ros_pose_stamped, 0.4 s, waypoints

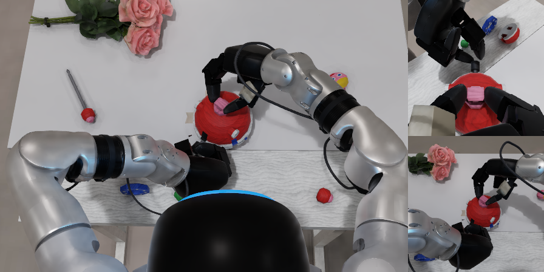R 332 11 119, -51 48 -71, 67 74 1, 19, tips -8 64 126, -12 91 123, -48 36 55. L 265 69 50, 74 19 -64, -49 -51 -71, 18, tips 17 71 123, 17 96 127, 51 47 52. Camera -1 2 845, 35 5 -93, -1 -100 -6
right_pose: {position: {x: 0.3318, y: 0.0110, z: 0.1187}, orientation: {x: -0.333, y: -0.863, z: -0.141, w: 0.352}}
right_gripper: {position: 0.0186}
right_thumb: {thumb_x: -0.0084, thumb_y: 0.0640, thumb_z: 0.1258}
right_index: {index_x: -0.0125, index_y: 0.0910, index_z: 0.1231}
right_middle: {middle_x: -0.0475, middle_y: 0.0364, middle_z: 0.0553}
left_pose: {position: {x: 0.2651, y: 0.0691, z: 0.0496}, orientation: {x: -0.808, y: 0.411, z: -0.317, w: 0.280}}
left_gripper: {position: 0.0183}
left_thumb: {thumb_x: 0.0171, thumb_y: 0.0713, thumb_z: 0.1230}
left_index: {index_x: 0.0170, index_y: 0.0961, index_z: 0.1275}
left_middle: {middle_x: 0.0514, middle_y: 0.0468, middle_z: 0.0520}

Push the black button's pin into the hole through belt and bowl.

right_pose: {position: {x: 0.3323, y: 0.0113, z: 0.1192}, orientation: {x: -0.334, y: -0.863, z: -0.141, w: 0.353}}
right_gripper: {position: 0.0000}
right_index: {index_x: -0.0125, index_y: 0.0911, index_z: 0.1231}
left_pose: {position: {x: 0.2604, y: 0.0726, z: 0.0455}, orientation: {x: -0.810, y: 0.415, z: -0.308, w: 0.279}}
left_gripper: {position: 0.0000}
left_thumb: {thumb_x: 0.0141, thumb_y: 0.0821, thumb_z: 0.1194}
left_index: {index_x: 0.0143, index_y: 0.0864, index_z: 0.1237}
